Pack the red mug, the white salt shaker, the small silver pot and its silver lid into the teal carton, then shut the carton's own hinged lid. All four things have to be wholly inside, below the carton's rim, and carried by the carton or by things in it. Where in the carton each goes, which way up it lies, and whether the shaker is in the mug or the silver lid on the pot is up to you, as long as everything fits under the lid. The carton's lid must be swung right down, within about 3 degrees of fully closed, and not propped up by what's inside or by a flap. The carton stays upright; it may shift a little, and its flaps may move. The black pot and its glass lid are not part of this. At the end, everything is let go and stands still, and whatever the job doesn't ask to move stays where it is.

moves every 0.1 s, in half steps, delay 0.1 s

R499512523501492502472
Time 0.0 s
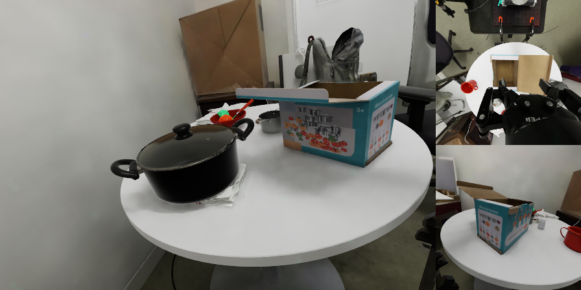C523 R558490374504599487420495440090e618390286

R496524547503482501472
R495536575503474503476
R495544596503468503486
R495544607503468501495
R495544613503466501500
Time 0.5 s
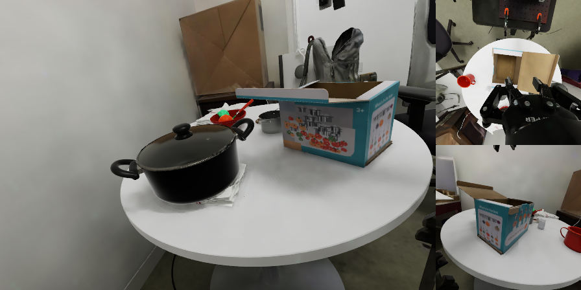C523 R557494381503599489428494431063e615390291

R493544614504466501500
R493542614504464501500
R493542614504464501500
R493542614504464501500
R492542612503466501500
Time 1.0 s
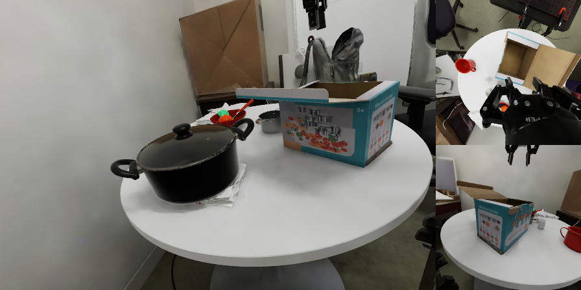C523 R556502397504600491444495418063e607393304

R490542613503466503500
R489542615503466503500
R488542613504466505500
R486542614504466505500
R484544612504466505500
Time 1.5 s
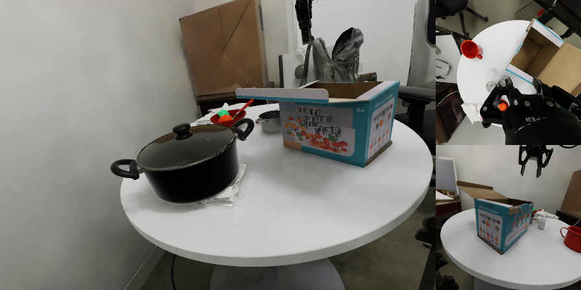C523 R556510414505600494462496408063e600399317

R483542611504466505500
R481544611502466506500
R480544614502466508500
R480544614502466508500
R479544612502466508500
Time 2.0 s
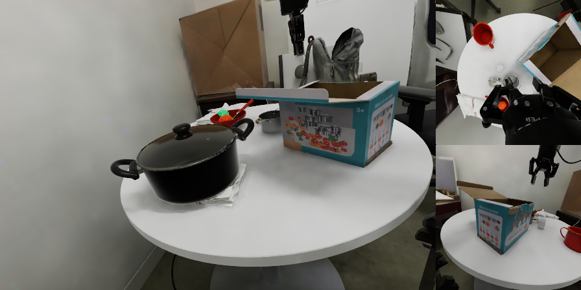C523 R556518430504600497482497402063e595407329

R480540605502468508500
R478536595502472508500
R480530582502476508500
R482520562502482506500
R484514554500486506500
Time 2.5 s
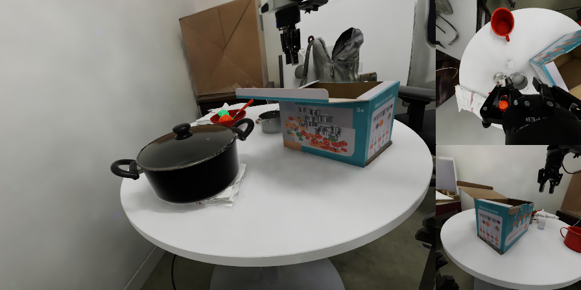C523 R555525444503600499499499400063e592417340

R483508545499488504500
R486506540499488504500
R488506535499490504500
R490506533497490505500
R491506530497490505500
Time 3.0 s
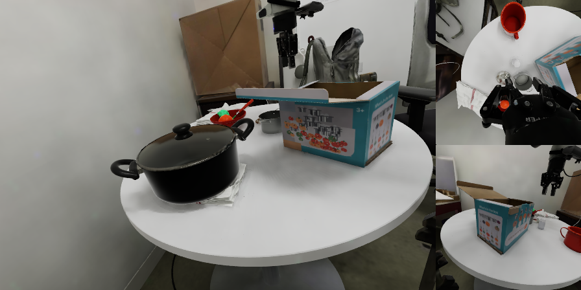C523 R553528450502600501506501400063e591422344

R493506530497490505500
R492504528497492505500
R492502521497494503500
R492500515
R491498511
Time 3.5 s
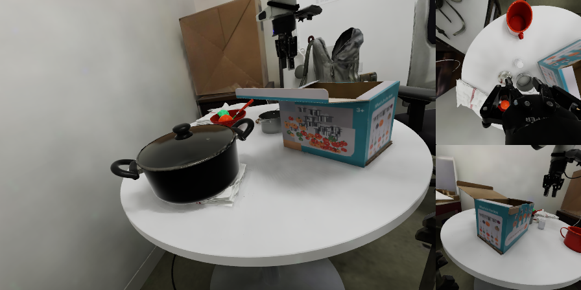C523 R553529453502600501510501400063e591425346

R492496509
R494496508
R494496508
R494496508
R494496508
R494496508
R494496508
R494496508
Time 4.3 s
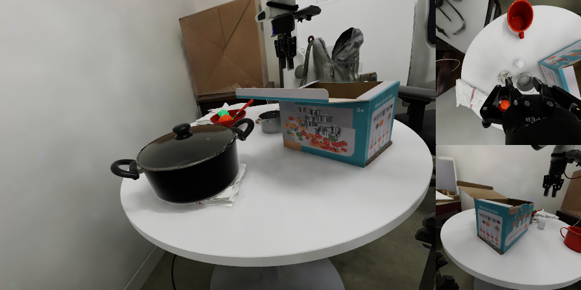C523 R553529454502600500510500401063e591426347

R496498508
R499500504
hold
hold
hold
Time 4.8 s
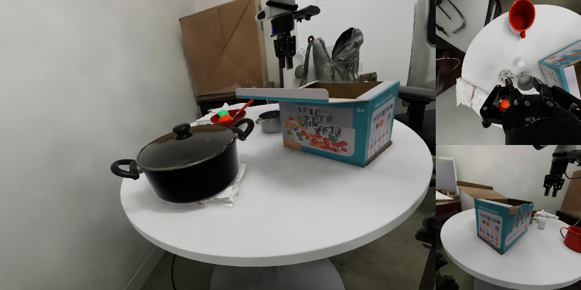C523 R552529455500600500511500401063e591427348

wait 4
R505526490
R512550484500498500500
R518578477
R520594477503496501500
R521600474504496501500
R520600477504496501500
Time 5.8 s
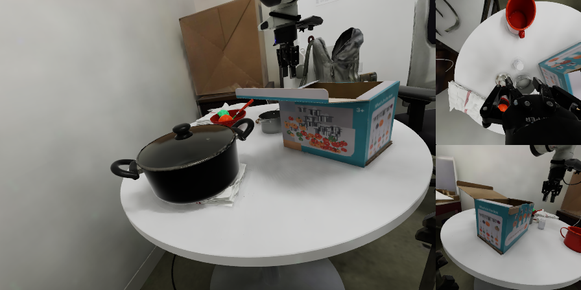C523 R554539452501600498512498401063e591429349

R516596478505496503500
R510572484
R506566492
R503556495
R499552498
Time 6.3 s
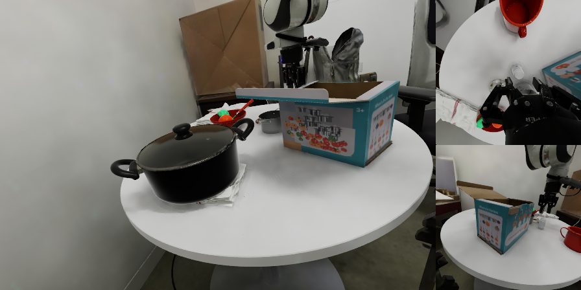C523 R557554449501600498514498401063e591433351

R500542500
R500538500
R499532503
R499528504
R497524505
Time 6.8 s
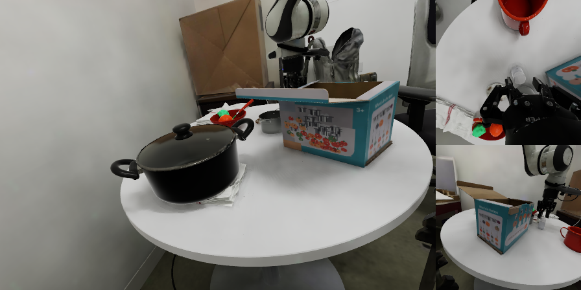C523 R557562449501600498514498401063e590437353

R497524505
R496522508
R496524508
R496518508
R497512509
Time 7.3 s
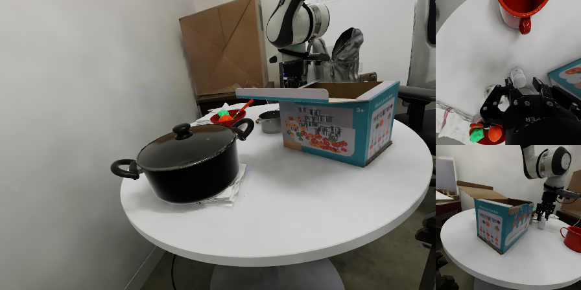C523 R557566448501600498514498401063e590438354

R497508509
R495504510
R495502510
R495502510
R497504509
R497504509
R498504507
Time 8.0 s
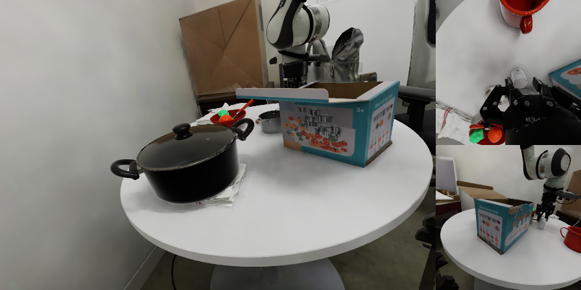C523 R557566448500600498514498401063e590439354

R497504505
R497504505
R497504505
R499502503
hold
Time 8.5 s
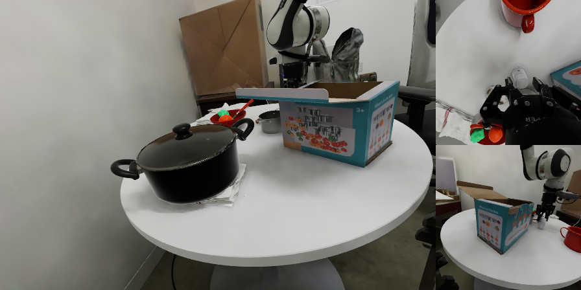C523 R557567449500600500514500401063e590439354

hold
hold
hold
R501500497500500500460
R501500497500500500460
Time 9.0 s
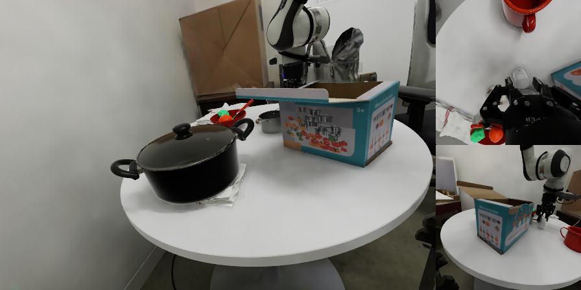C523 R557567449500600500514500401061e590439354

R501500497499500498460
R501500497499500498460
R501500497499500498461
R501500497499500498466
R501500497499500498466
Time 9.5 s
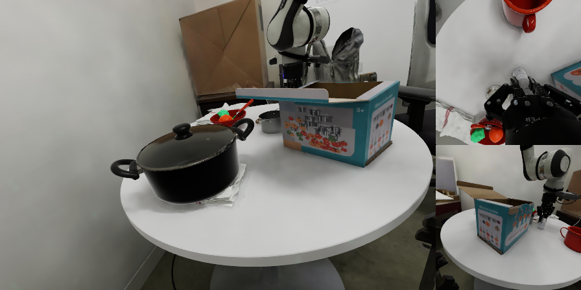C523 R557567449500600500514500401035e590439354

R501500497499500498466
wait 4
R504472499
R506446498
R533418504
R561396507
R596384511
R621382511
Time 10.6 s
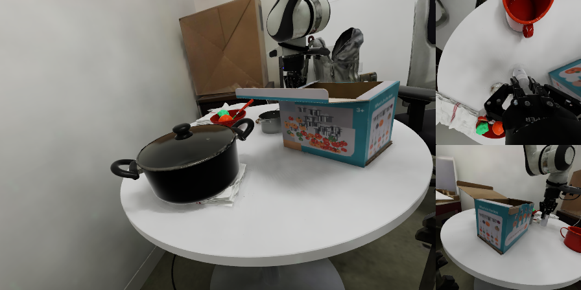C523 R559559452500600501514501401035e592435353

R626402505
R618422500
R606438495
R570460490
R571476492
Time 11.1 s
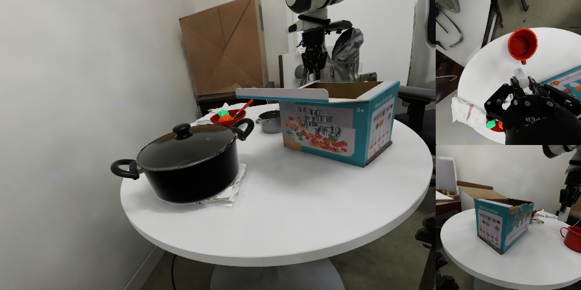C523 R579543457500600501513501401035e601427351

R572486494
R577490496
R575490497
R557490494
R544492494
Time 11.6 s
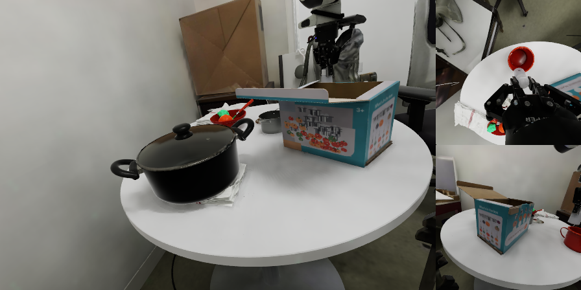C523 R591543458500600501513501401035e605426351

R535492493
R534494493
R532496494
R532496494
R530498495
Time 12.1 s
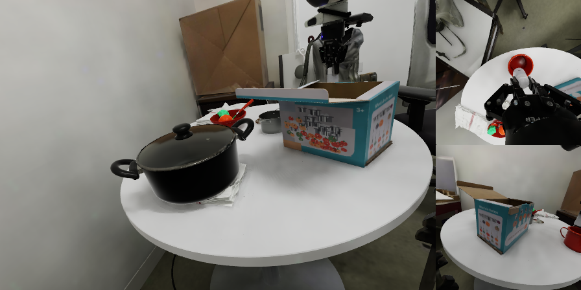C523 R596543459500600501514501401035e607426351

R530498495
R528498495
R523498494
R517498494
R513498494
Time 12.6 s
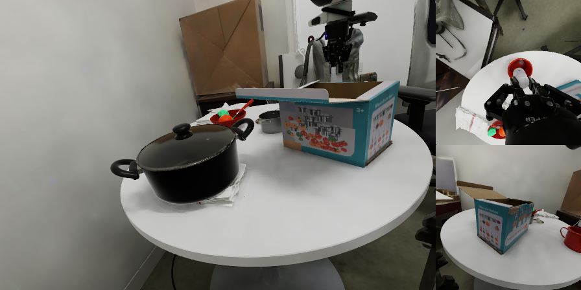C523 R600543459501600501514501401035e608426351

R511498494
R509498495
R509498495
R509498495
R509498495
R509498495
R509498495
R507498496
R503498497
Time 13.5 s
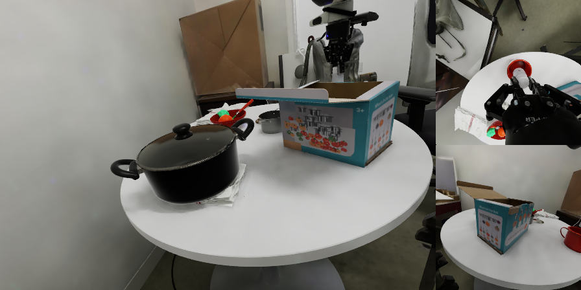C523 R601543459501600500514500401035e608426351

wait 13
R499514498
R497532497
R497560499
R497580503
R495584512
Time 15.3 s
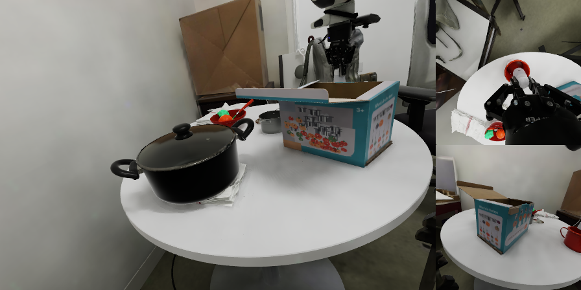C523 R601546457501600498514498401035e609427352

R495582516
R495572518
R494560521505500503490
R492550521505500503490
R492542521507500502490
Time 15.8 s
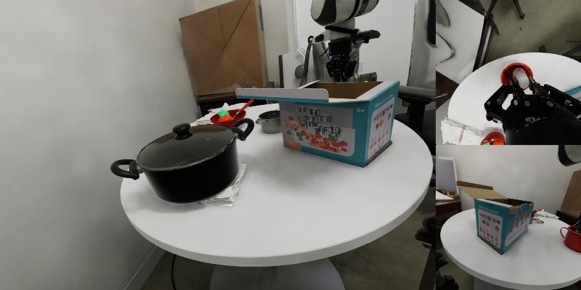C523 R602558455501600497514497401035e608432355

R493536523507500502490
R493534523507500502490
R494534521505500503490
R494534519505500503490
R494534519505500503490
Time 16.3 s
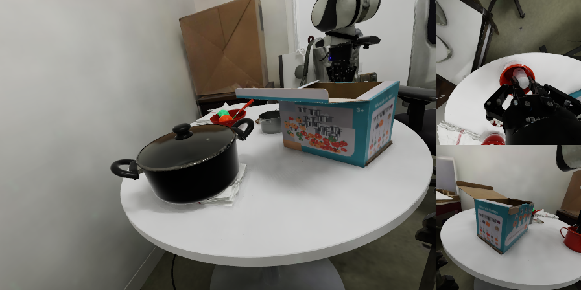C523 R602562455501600497514497401035e608434356

R492528521507500502490
R492524521507500502490
R492518521505500503490
R492516521505500503490
R492516521505500503490
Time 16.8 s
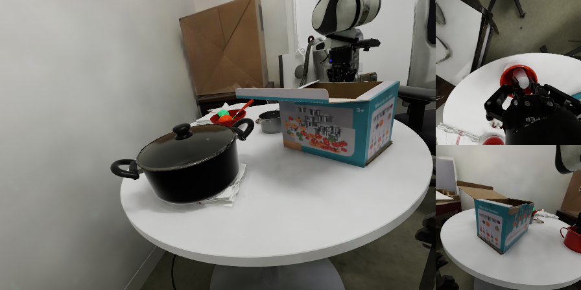C523 R602564454501600497514497401035e608435356

R492516521505500503490
R492516521505500503490
R492516521505500503490
R492514520
R495510516
R495506512
R499502509
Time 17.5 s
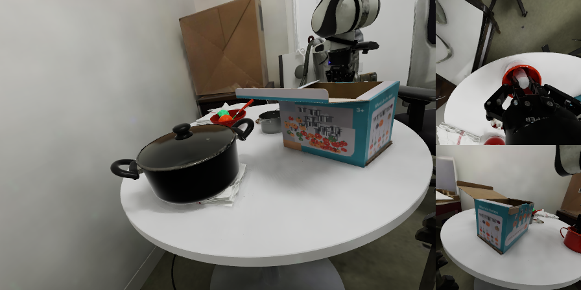C523 R601565456500600499514499401035e608436357

R498500507
R498498507
R497498505
R497500505
R497500505
R497500505
R499500504
R499500504
R499500504
R497500505
R497500505
R497500503
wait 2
R501500502500500500514
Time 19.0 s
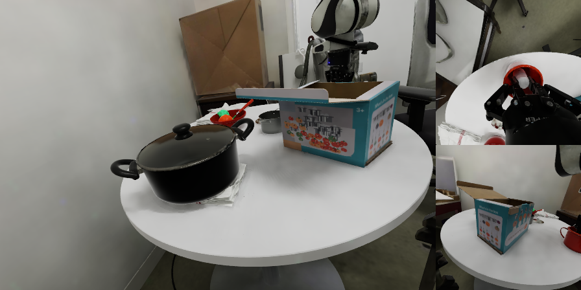C523 R601566457500600499514499401035e608437357

R501500502500500500510
R501500502500500500510
hold
hold
hold
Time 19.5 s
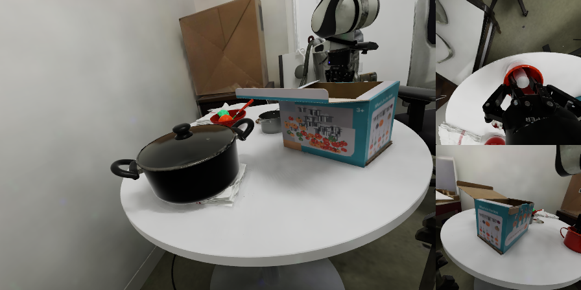C523 R601565457500600500514500401044e608437357

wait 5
R501478496
R501456491
R501430491
R501408491
R499418504
R499436515
R499460523
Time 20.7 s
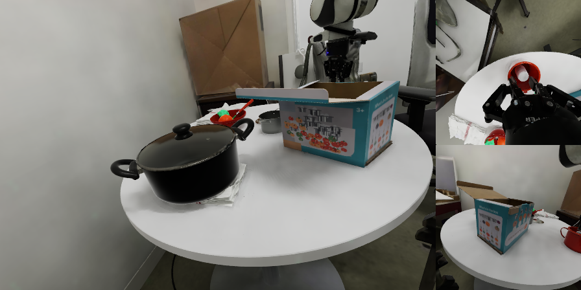C523 R600556460499600501514501401044e609434356

R501482516
R502496518
R502504520
R500506521
R500506521
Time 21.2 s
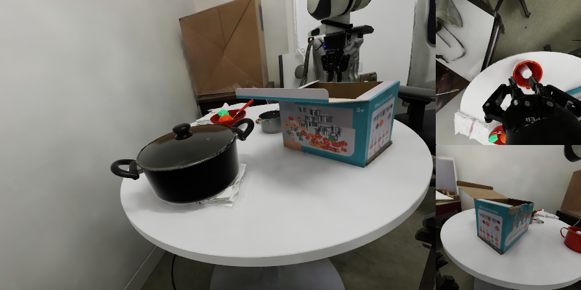C523 R600552464499600501514501401044e609435356

R500504521
R500502521
R500500521
R501500516
R501500510
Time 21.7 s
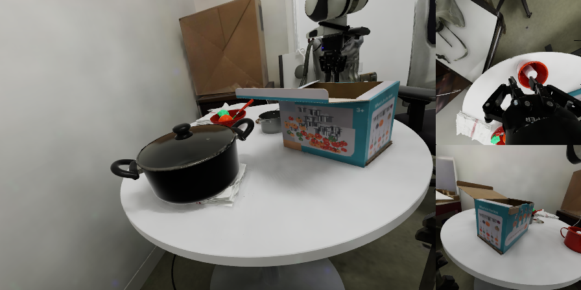C523 R600553468499600501514501401044e609439358

hold
hold
hold
hold
hold
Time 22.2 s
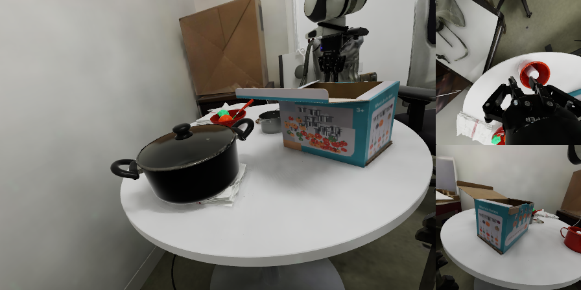C523 R600553469499600500514500401044e609441359

hold
hold
hold
hold
hold
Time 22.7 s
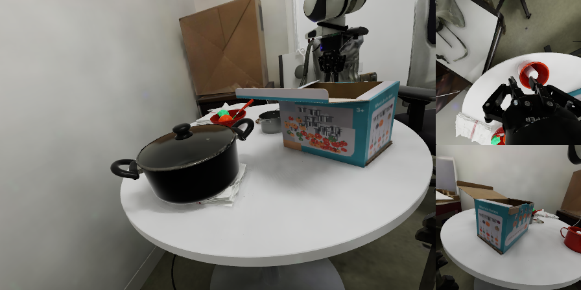C523 R600553469500600499515499401044e609442359

R499516498502500499477
R501532496502500499477
R501544496502500499481
R502546499502500499491
R501542504
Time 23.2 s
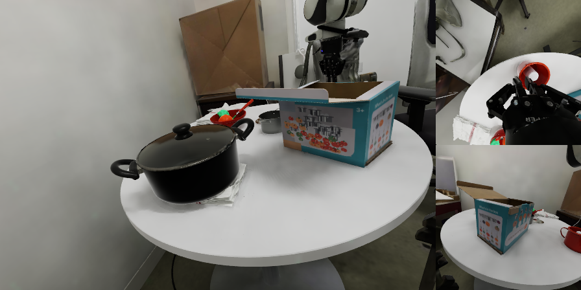C523 R600556468500600498514498401021e609443360

R500530506
R499522511
R500518513506500500500
R500518513506500500500
R500520513506500500500
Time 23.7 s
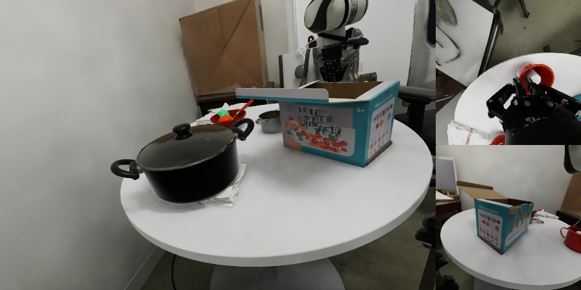C523 R600562467501600497514497401021e608446361

R500522513
R500518513
R499512511
R499506511
R499502511
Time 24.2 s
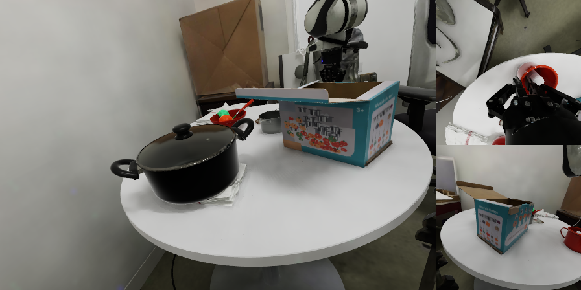C523 R600565467501600497514497401021e608448361

R499500511
R499500511
R501502508
R501502504
hold
